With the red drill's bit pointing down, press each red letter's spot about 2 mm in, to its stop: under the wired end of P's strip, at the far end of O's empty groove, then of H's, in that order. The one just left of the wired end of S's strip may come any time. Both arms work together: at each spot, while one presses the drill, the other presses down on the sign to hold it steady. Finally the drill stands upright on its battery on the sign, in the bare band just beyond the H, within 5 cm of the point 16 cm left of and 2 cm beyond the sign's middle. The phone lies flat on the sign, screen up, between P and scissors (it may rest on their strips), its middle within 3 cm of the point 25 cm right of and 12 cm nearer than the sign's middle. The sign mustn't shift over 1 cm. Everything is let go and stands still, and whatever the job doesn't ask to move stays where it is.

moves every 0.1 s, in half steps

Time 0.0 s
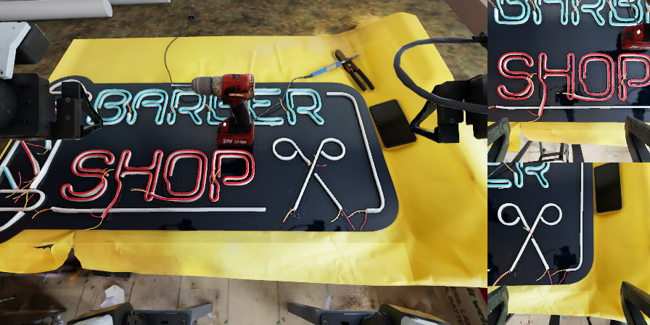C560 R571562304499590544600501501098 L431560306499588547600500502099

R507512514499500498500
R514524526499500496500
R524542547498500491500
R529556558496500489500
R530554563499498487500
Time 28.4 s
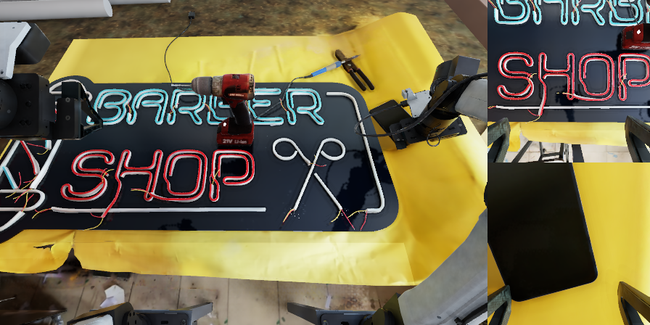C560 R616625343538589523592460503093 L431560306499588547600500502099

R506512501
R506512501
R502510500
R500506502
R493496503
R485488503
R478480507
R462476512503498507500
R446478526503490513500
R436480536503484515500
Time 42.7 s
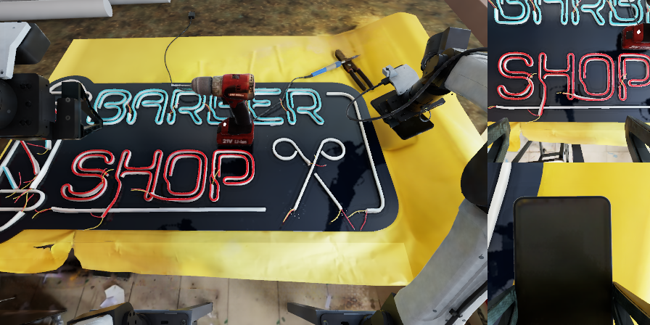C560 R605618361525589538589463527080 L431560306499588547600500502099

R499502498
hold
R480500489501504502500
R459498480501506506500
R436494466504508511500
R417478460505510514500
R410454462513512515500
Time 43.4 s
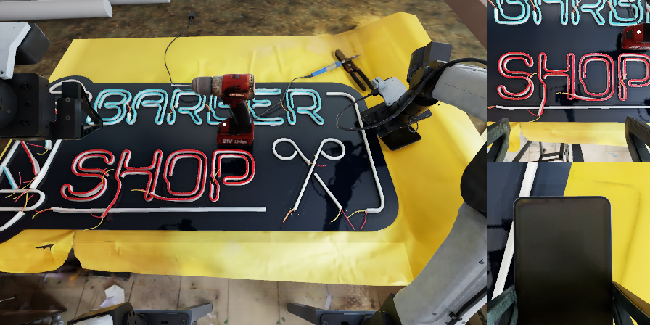C560 R597623355521592533591469527080 L431560306499588547600500502099

R411442469517514514500
R414450465517516516500
R415464461512518517500
R439474471509514514500
R437480471509514514500
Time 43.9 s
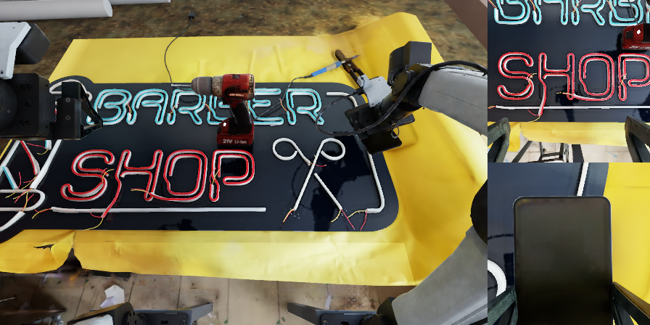C560 R582619350517591537594474521080 L431560306499588547600500502099

R432484465509514514500
R420486454509516514500
R436482468509512512500
R439482473510512511500
R439486471512514511500
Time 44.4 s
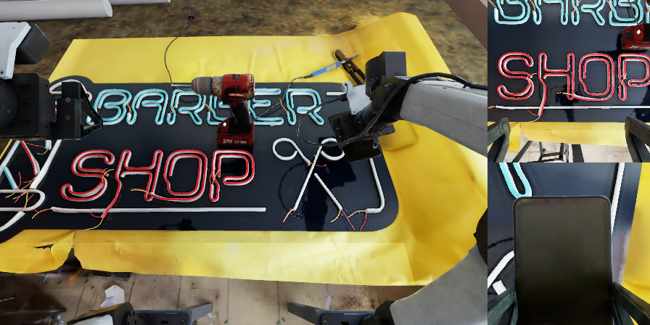C560 R568620344512592538597481516080 L431560306499588547600500502099

R427492460509514512500
R442490468508512510500
R439488471510512511500
R441490472510514511500
R430494459510516511500
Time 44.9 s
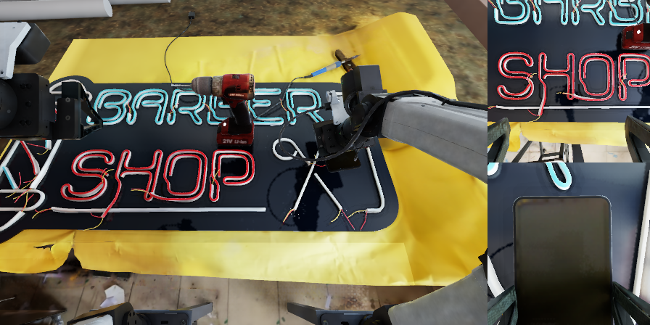C560 R555622337507592539598487512080 L431560306499588547600500502099

R446490469508514508500
R444492468508514508500
R446492469510516511500
R435496460510518511500
R450494468508514508500
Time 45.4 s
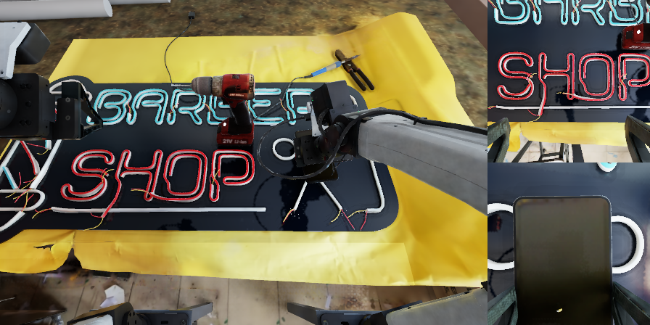C560 R541624331504592540599492509080 L431560306499588547600500502099

R448492469508514510500
R448494469510516511500
R437496461510518511500
R452494468508514508500
R452498470508514508500
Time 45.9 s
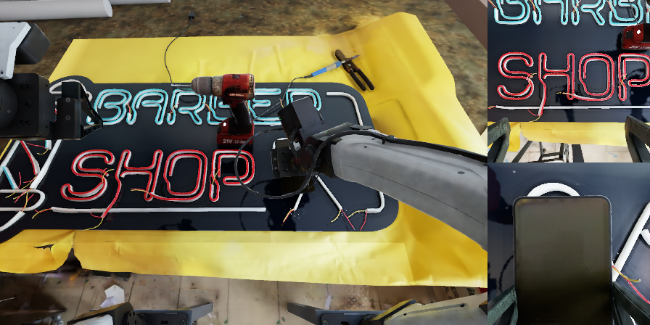C560 R528626325499591541600498506080 L431560306499588547600500502099

R459502474509516506500
R459506472507516506500
R461512472507512504500
R472516479506512501500
R488522483504512499500
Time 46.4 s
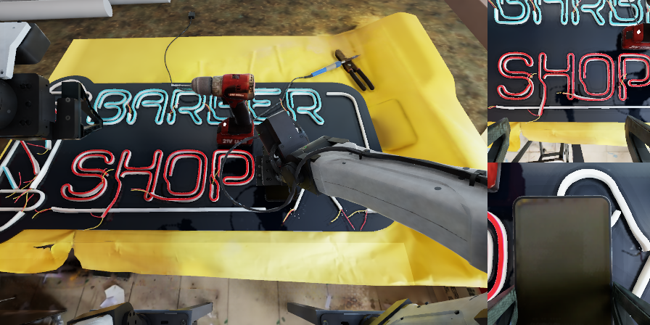C560 R519627321497590544600502503080 L431560306499588547600500502099

R493522486502512499500
R501520488501510496500
R505520489501508496500
R507520489501506496500
R507524489501506496500
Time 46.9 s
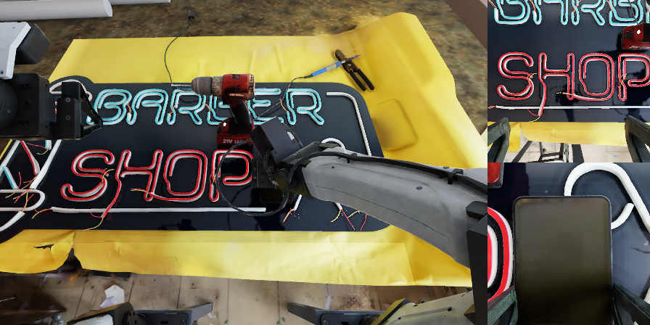C560 R517630320497590544600503501080 L431560306499588547600500502099

R505524487501506494500
R507524487501506494500
R509522490501506494500
R510518492501506494500
R512514493501504494500
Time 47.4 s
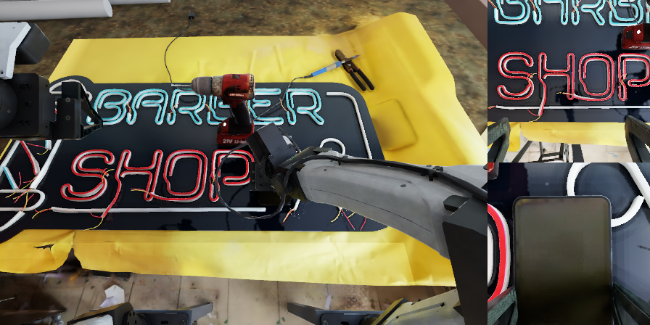C560 R516633320498590544600503500080 L431560306499588547600500502099

R512510491501504496514
R513510489499504496511
R513510489499504494507
R516512483497504493500
R514512483496504493500
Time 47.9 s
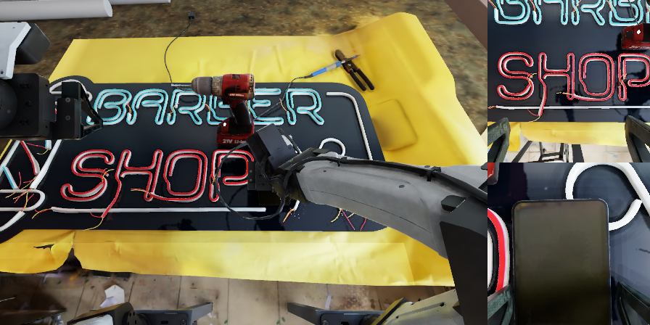C560 R516633320499589546600502499091 L431560306499588547600500502099

R510510484495502495500
R504504491
R504502493
R503502495
R503502497
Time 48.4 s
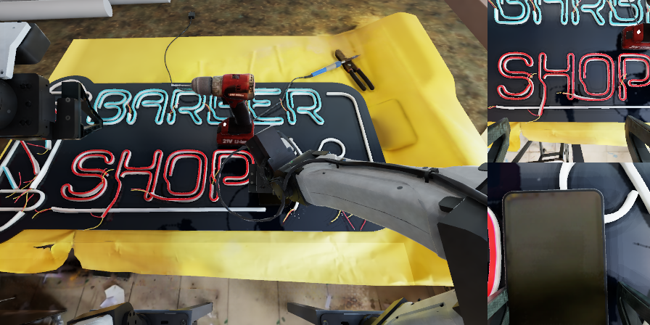C560 R517634319500589545600500498091 L431560306499588547600500502099

R503502497
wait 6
R500490498
R500478498
R496452501506498499500
R491428504515498499500
R477404511531494499500
R466390521544492498500
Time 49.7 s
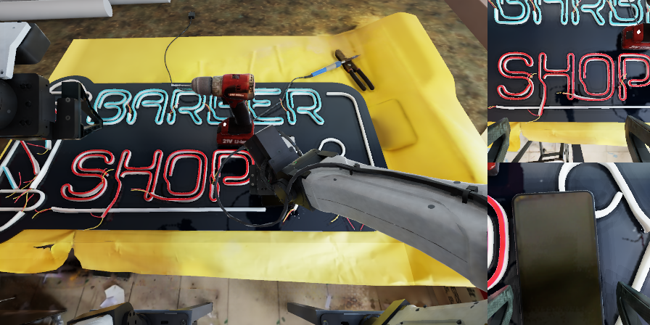C560 R517626316502588548600498500091 L431560306499588547600500502099

R460396530552492496500
R463410534557492495500
R465436545559492493500
R465450553563492494500
R461452563567492495500
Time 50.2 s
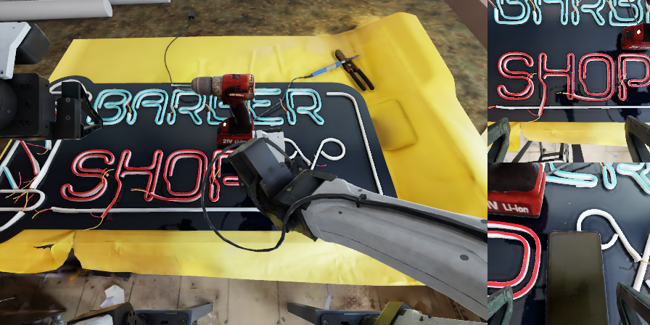C560 R511617319502571571599491507091 L431560306499588547600500502099

R453450569568490498500
R449452570568490498500
R449448570570490500500
R447442566571490502495
R450436562569490504495
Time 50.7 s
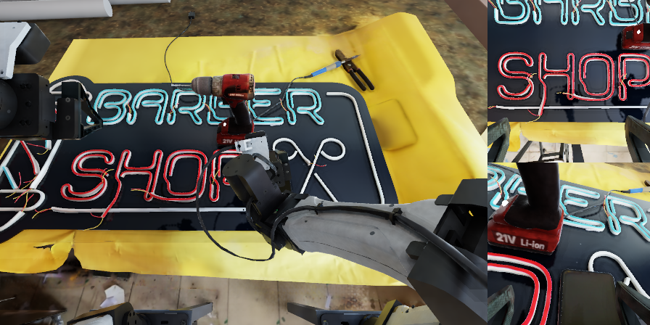C560 R505617328499545589597480511088 L431560306499588547600500502099

R457434550558492507500
R461432542552494508500
R467434533547494509500
R470446530541494508500
R471454526537494507500
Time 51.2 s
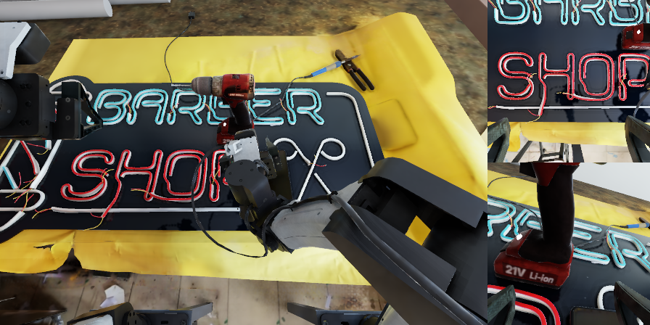C560 R500614334495526596597476511087 L431560306499588547600500502099

R477454521533496508500
R477454521533496508500
R477452521533496508500
R477454521533496510500
R479454518526496510500
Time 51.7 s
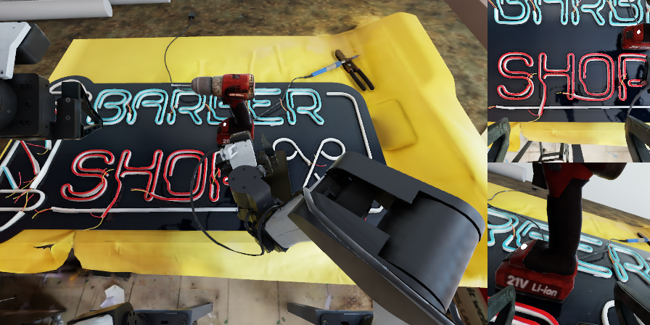C560 R498613337493515599595472511087 L431560306499588547600500502099

R482454514522496511500
R485456513518496512500
R485462511516498512500
R485466511514498511500
R487468511514498510500
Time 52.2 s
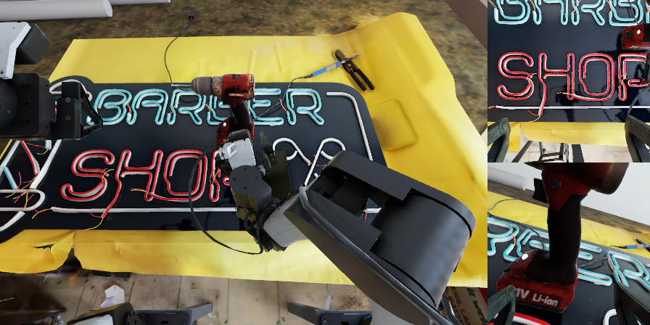C560 R497610338493510599596473510087 L431560306499588547600500502099

R490474508512498509500
R493484504507498506500
R496492501
R498494501
hold
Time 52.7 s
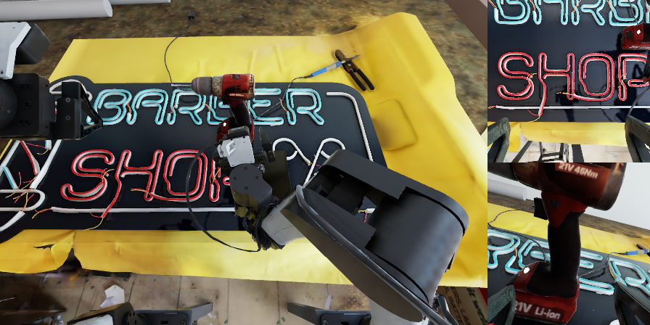C560 R496607338492506600597476509087 L431560306499588547600500502099

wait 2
R500500510
R499500522
R497500540
R499506555
R502516562495500495489
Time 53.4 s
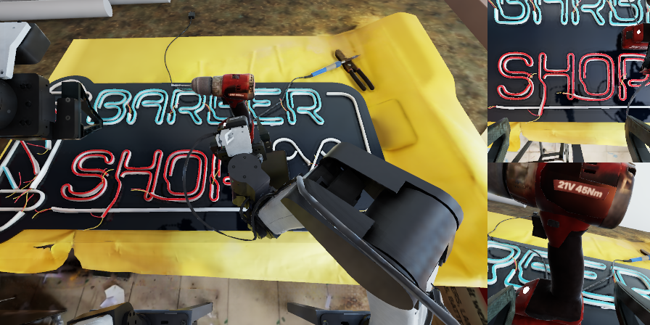C560 R495604345492503600597479509084 L431560306499588547600500502099

R498520561493500494489
R494524558494498492489
R493524556494498492494
R497524547494498492500
R500524537491498494500
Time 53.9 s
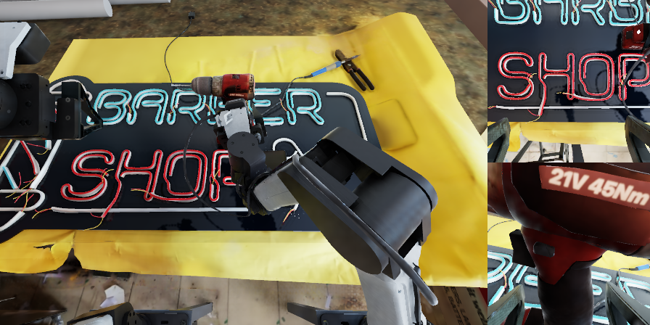C560 R494605356492502600597478508071 L431560306499588547600500502099

R500522518491498494500
R500520508493498494500
R500520502493500494460
R501518502495500497460
R501518502495500497460
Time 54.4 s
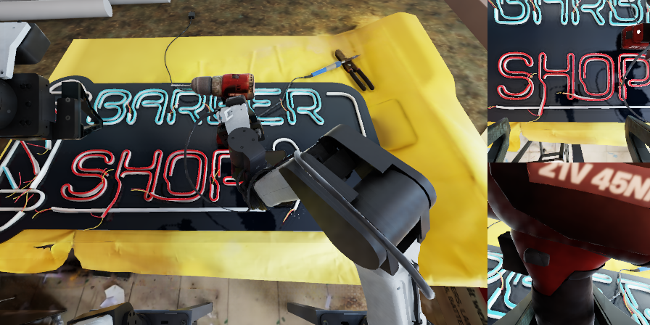C560 R494605358492503600597478509039 L431560306499588547600500502099

R500518502495500497462
R498518500495500497462
R498518500495500497462
R498508500
R500500502498500500490
R500482500501500502490
R500462500507500506490
R499440496509500506490
R499418494512500509490
R500394490514500511490
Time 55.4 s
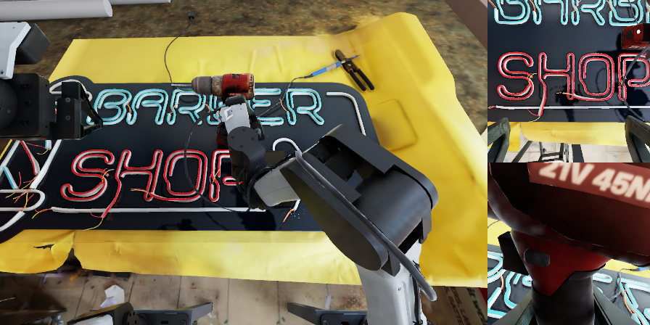C560 R494605358492505600597478509039 L431560306499588547600500502099

R504370484518500512490
R506358485521500515490
R506346483526502519490
R506348485530502521490
R505350487533502524490
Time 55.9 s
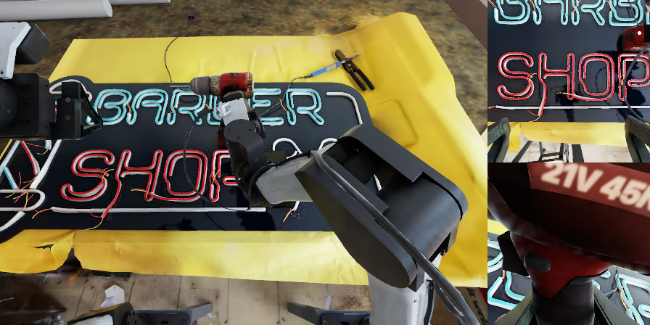C560 R494605357491513599596473512039 L431560306499588547600500502099

R505350487537502527490
R505350489537502527490
R505350487537502527490
R505350487537502527490
R505352489539502528490
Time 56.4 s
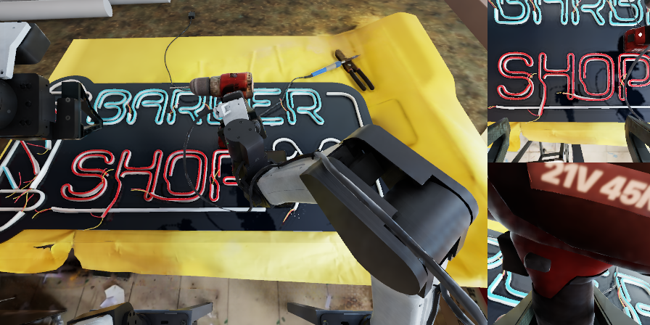C560 R494605356491515599595471513039 L431560306499588547600500502099

R503354495540504530490
R504358499540504532490
R506360501539504534490
R506366501539504536490
R505376503539504536490
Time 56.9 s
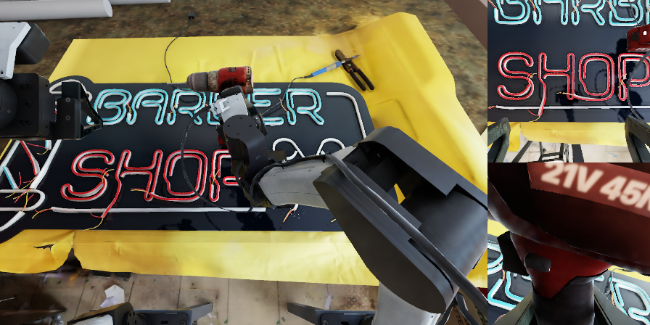C560 R494598355492512599595471512039 L431560306499588547600500502099

R503398505535502533490
R499420504530500528490
R497436505525498524490
R495444505524498522490
R495448503522498520490
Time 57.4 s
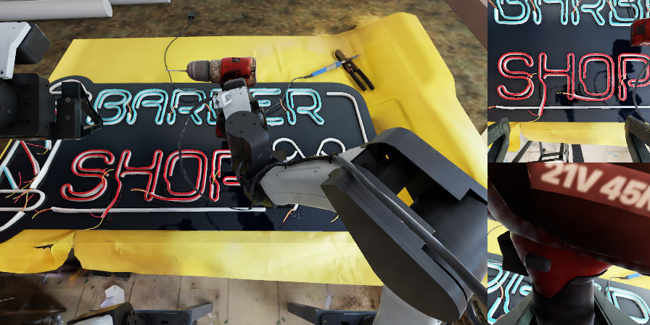C560 R495593356492506600597476509039 L431560306499588547600500502099

R495450503521498517490
R497456503519498515490
R497460503517498514490
R498464501515498514490
R496468499516498512490
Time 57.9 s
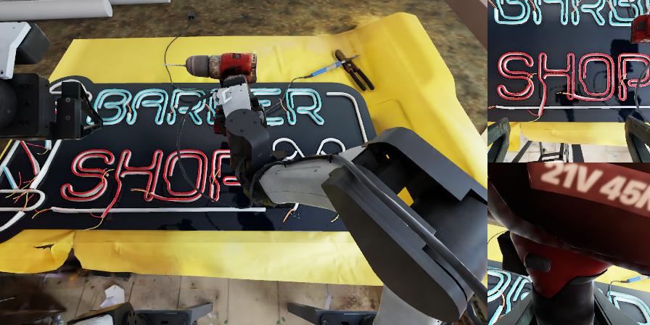C560 R494590356492503600597478508039 L431560306499588547600500502099

R498470500514498511490
R497468497518498504490 L509514496502502500486
R496464493521496499490 L517526490504502501486
R493460488526492486490 L529548482506504499477
R493458484530490476490 L540554479512506501485
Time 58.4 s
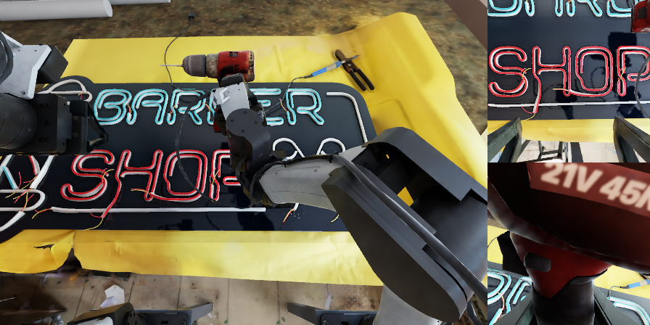C560 R494589356491501600596475509039 L433566304501589546600499500079

R496464483530492478490 L532538487514502501492
R495470476529492474490 L530538493518502502485
R496478472528490470490 L531542499520500501485
R498488473525492471490 L527544498516500500492
R497492470524490467490 L530544495516500500485
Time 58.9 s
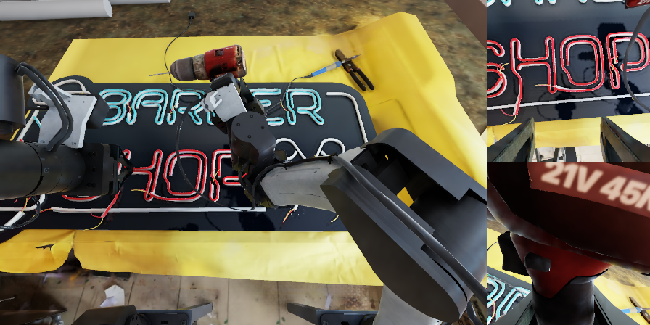C560 R491583355484492598591459511039 L442578298504587549600498494057

R495486468527488463490 L531544499518500500485
R497486470526490467490 L530542497516500502492
R497480470529488466490 L530542495516500500485
R499476469531488464490 L530544497518498500485
R503474470530490470490 L525542498516498500492
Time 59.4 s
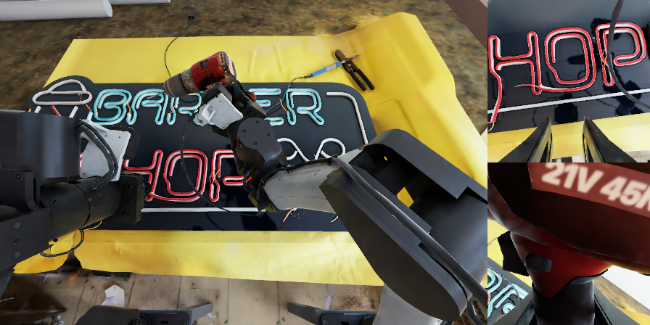C560 R488583352474489596578439514039 L450591293507583555599499488028

R502470467532490469490 L528544496516498500485
R500462465534490467490 L529546499518498500485
R502454466536490471490 L527542498516498500491
R503446462540490470490 L528544496517496498487
R506438458544488469490 L529544499519494498487
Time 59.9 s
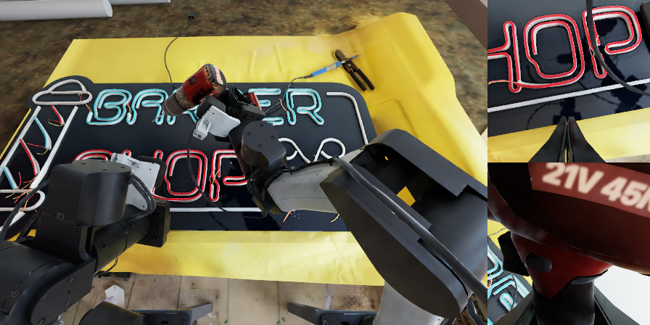C560 R486586350464491593562423517039 L458602289510581558599500483002

R510432459543490475490 L527538500517494498500
R510424457547490474490 L518530500515492497500
R509414453552488471490 L515520508517490498500
R506406448557486466490 L508512510515490497500
R507404446562486465490 L502506509511492498500
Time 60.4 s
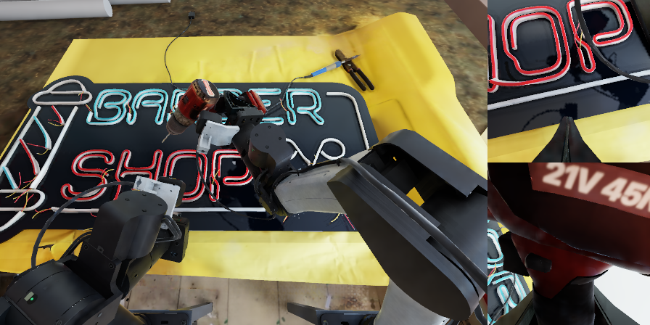C560 R484587347453493588542410515039 L463609286512577562598501481000

R505406446562486463490 L495494513509490498500
R505412446563486461490 L495492513509492498500
R505416446563486459490 L494494509506494499500
R505420446562486457490 L494496509506494499500
R504426448560486455490 L495498505
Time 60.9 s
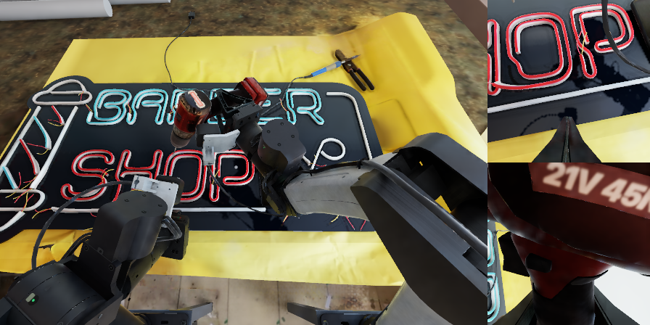C560 R482583343442490580521402503039 L463609288511575565599500483000

R502436447559488452490 L497500503
R501448451555488451490
R501462453551490450490
R501478459543492457490
R504486466538494462490
